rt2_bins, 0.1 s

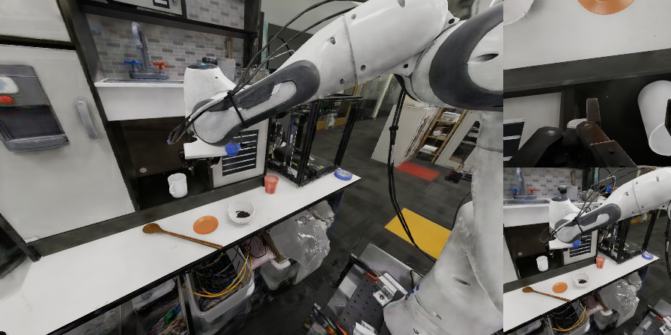R 675 249 243, 29 -4 -96, 28 96 5, 51. Camera 153 465 558, 66 -58 -48, -64 -77 5

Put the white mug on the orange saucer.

0 142 133 122 125 125 126 132
